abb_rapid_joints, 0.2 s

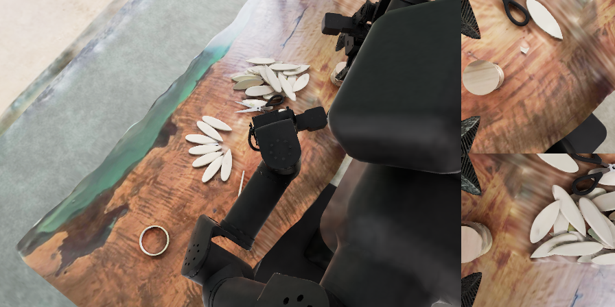R joints 45 -30 -21 -130 21 64 58, 156 -444 91, 13 7 -99, 45 -90 0, 95. L joints -32 13 -89 -108 -51 48 -85, 175 -104 90, -14 -14 -98, -72 70 0, 95. Camera 156 193 985, 14 -23 -96, -85 -53 0
T_ROB_R: MoveAbsJ [44.6,-29.9,-21.3,-130.2,21.3,64.2,58.5], vmax, fine, tool0;
T_ROB_R: g_MoveTo 94.6;
T_ROB_L: MoveAbsJ [-31.9,12.7,-88.9,-107.9,-51.2,47.6,-85.4], vmax, fine, tool0;
T_ROB_L: g_MoveTo 94.6;

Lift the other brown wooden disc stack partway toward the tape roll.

T_ROB_R: MoveAbsJ [45.6,-29.7,-24.7,-127.7,20.3,61.9,59.3], vmax, fine, tool0;
T_ROB_R: g_MoveTo 94.4;
T_ROB_L: MoveAbsJ [-33.4,11.9,-90.6,-107.4,-50.9,48.4,-85.2], vmax, fine, tool0;
